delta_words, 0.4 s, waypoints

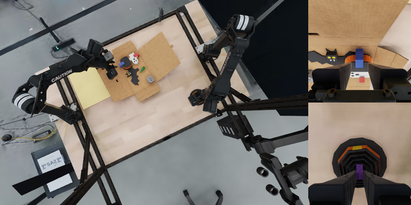R 283 826 114, 0 100 1, 89 0 46, 10. L -249 797 306, 43 87 25, -50 0 86, 30. Camera 871, -1 100 9, 100 1 0

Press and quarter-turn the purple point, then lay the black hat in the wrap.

R down 9 away 1 tipaway 0 close 10 L right 0 tipaway 0 open 1
